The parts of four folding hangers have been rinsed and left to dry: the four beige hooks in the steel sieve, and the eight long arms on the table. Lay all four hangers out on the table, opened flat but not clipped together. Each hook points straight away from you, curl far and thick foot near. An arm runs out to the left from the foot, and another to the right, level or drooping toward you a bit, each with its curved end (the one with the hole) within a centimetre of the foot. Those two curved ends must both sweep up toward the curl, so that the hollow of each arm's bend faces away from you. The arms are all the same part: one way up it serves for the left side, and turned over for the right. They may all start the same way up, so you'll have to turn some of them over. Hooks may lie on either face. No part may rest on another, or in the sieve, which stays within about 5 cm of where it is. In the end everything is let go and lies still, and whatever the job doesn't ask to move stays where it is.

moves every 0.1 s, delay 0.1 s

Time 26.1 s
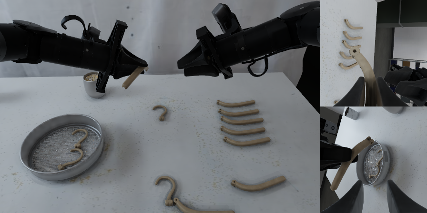C541 R518563360418553521556572541028 L494565363584544532546411499012

R572566529531472459500 L492569518542530540490
R578564526527469459500 L490567517541534540490
R582562521523467460500 L489564518541536539490
R581556517518467463500 L489558516537536536490
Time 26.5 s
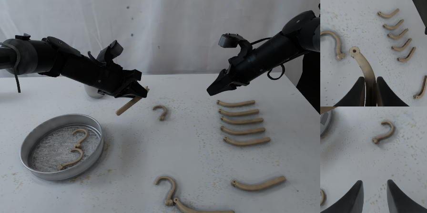C541 R541585368440578519556524579028 L493587368571565528567448447012

R579551513514467466500 L490553515533535533490
R560542509509474474500 L495542511525529525490
R543535506506479481500 L499533509519523519490
R521525505503488490500 L502522506512514511490
